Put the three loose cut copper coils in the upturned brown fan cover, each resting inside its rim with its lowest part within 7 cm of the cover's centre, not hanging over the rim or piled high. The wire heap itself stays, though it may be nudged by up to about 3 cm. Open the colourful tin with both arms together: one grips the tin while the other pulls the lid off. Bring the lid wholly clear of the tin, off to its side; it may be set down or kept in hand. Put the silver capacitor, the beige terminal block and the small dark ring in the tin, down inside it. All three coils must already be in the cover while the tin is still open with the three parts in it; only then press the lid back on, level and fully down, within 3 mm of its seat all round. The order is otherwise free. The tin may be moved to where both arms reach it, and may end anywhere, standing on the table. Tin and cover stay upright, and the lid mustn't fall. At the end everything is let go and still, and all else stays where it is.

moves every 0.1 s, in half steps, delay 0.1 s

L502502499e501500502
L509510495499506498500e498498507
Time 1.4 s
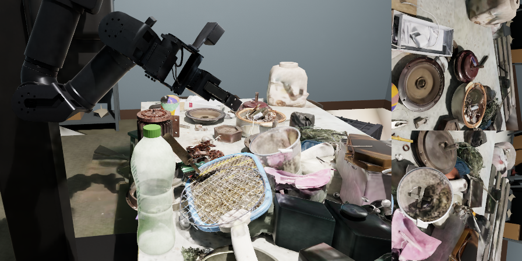C519 R524554450575559532540498409107e411549442 L466556636580558484480500402107e369542584

L517524488499514496500e496496514
L522536484497520497500e495494521
L524546479496522495500e494492525
L527552474495524493500e493490528
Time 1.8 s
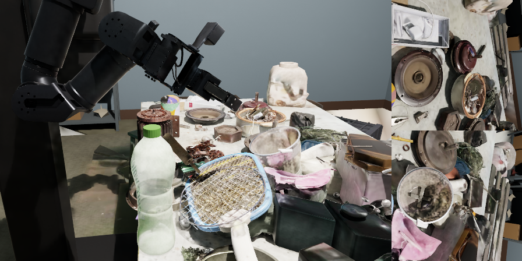C519 R524554450575559532540498409107e411549442 L470560633580555475470500405107e368541587

L522560467493526492500e492486532
L515562465492526490500e493486534
L507566466490522491500e493484534
L499566466490520491500e494482536
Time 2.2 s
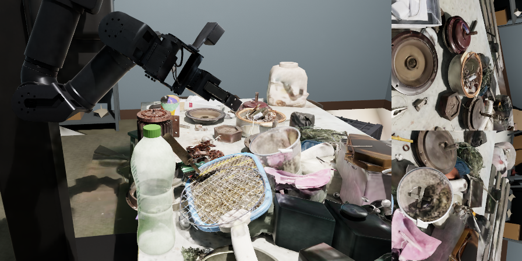C519 R524554450575559532540498409107e411549442 L475571627578547458453500412107e367538593

L489566470490516491500e494482536
L479562478490512491500e495482534
L471558483493510492500e497482533
L467554491494506494500e496482531
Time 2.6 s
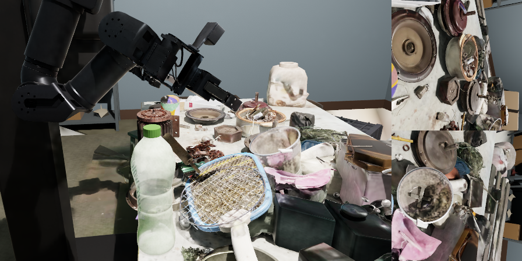C519 R524554450575559532540498409107e411549442 L473582621577537447444500417107e366535600

L464546496494502496500e497482529
L464540500497500497500e498484524
L466532501499500498500e498488520
L473524503e498492513
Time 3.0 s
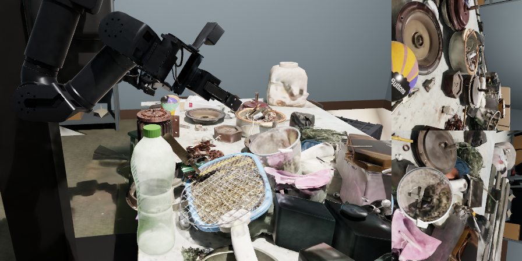C519 R524554450575559532540498409107e411549442 L467590621578531445442500418107e366532606

L482514502500500500500e501494508
L492506501e501498504
L497502499
hold
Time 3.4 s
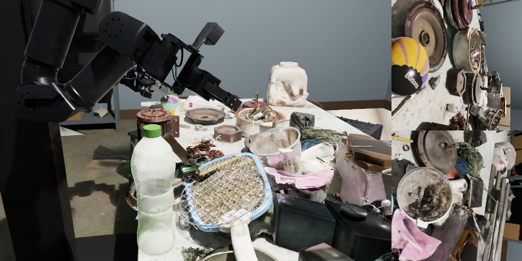C519 R524554450575559532540498409107e411549442 L464592622578531445442500418107e366531607

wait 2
L505512496
L508522493
L514526491
L514526491
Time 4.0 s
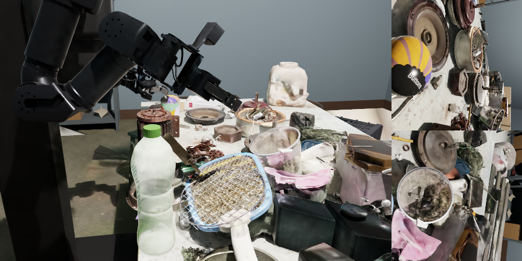C519 R524554450575559532540498409107e411549442 L465595621577532445442500418107e368532607

L514524491
L514526491
L511516494
L516510490
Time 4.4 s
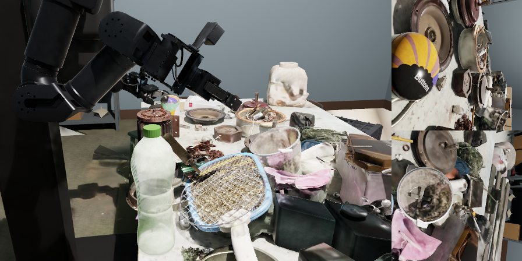C519 R524554450575559532540498409107e411549442 L467599619578532445442500418107e371535606

L521508486
L523510481
L523510481
L525508481
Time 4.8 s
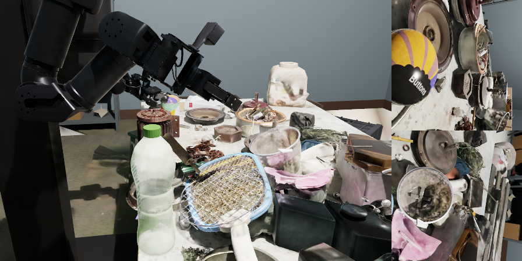C519 R524554450575559532540498409107e411549442 L471601617578532445442500418107e373537605

L526508482
L521506486
L515506488
L510506492
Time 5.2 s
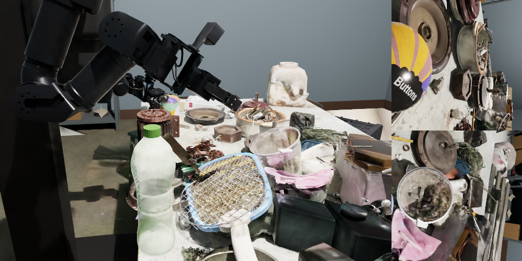C519 R524554450575559532540498409107e411549442 L475603614578531445442501418107e375539605

L506504494500500500460
L503502497500500500460
L501502497498500501460
L500502500498500501460
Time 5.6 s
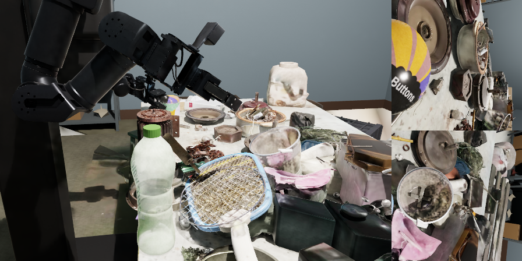C519 R524554450575559532540498409107e411549442 L476603613578531445442501418085e376539604

L499502498500500500460
L499502498500500500460
L499490498
L499478498
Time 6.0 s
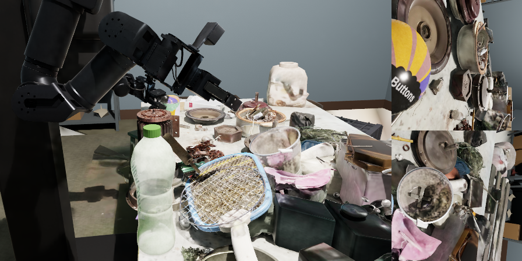C519 R524554450575559532540498409107e411549442 L476603613578531445442500418085e376539605

L501468502
L499468504
L499468503
L499470503
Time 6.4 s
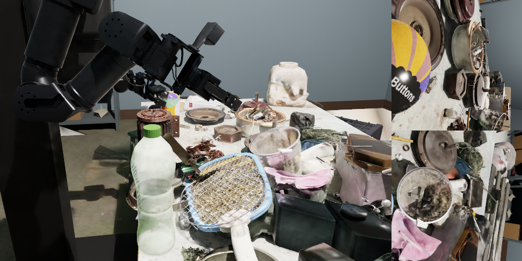C519 R524554450575559532540498409107e411549442 L476597612578531445442500418085e372537605

L499468503
L499468503
L499480503
L499494504
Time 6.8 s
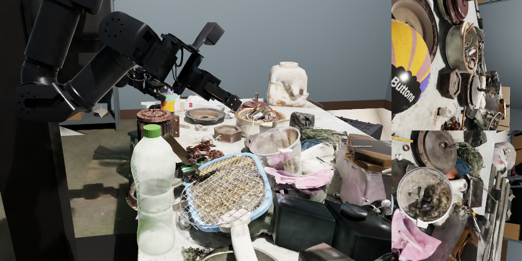C519 R524554450575559532540498409107e411549442 L476592612578531445442500418085e369534606

hold
hold
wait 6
L508508468498510501490e511510494
L525524391496534499490e539534484
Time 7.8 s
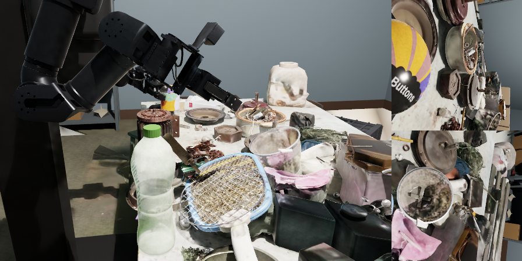C519 R524554450575559532540498409107e411549442 L476592612577531444441500419085e370535606

L542536307494560500490e570558469
L549528268495574498490e593566463
L544510291501570496490e595556464
L529498362502548495490e570536475
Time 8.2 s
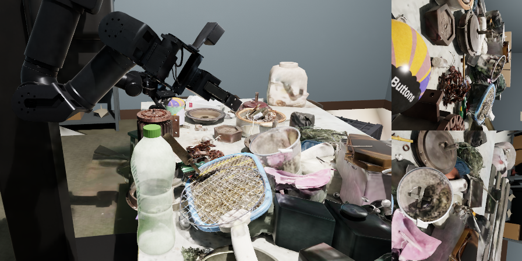C519 R524554450575559532540498409107e411549442 L482598576546531417413499451085e382544601

L517494441499520496490e533514490
L505498485
L499502496
L499500496
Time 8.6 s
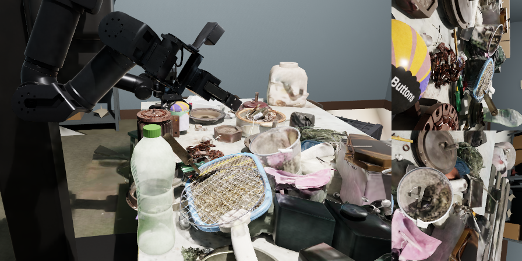C519 R524554450575559532540498409107e411549442 L485598564534531411407500464085e390548599

L499500496
L498500494
L498500494
L498500494
L497500497
L497500497
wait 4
L499504498
L499508498
L500510500
L502510499
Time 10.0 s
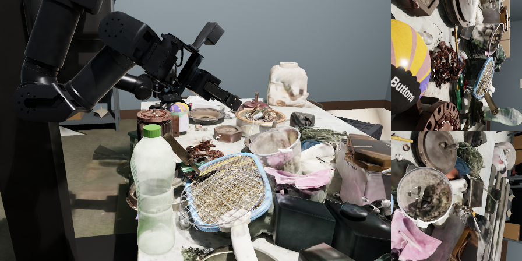C519 R524554450575559532540498409107e411549442 L484599564534531411407500464085e390548599

L504510499
L501508497
L501506497
L502508499
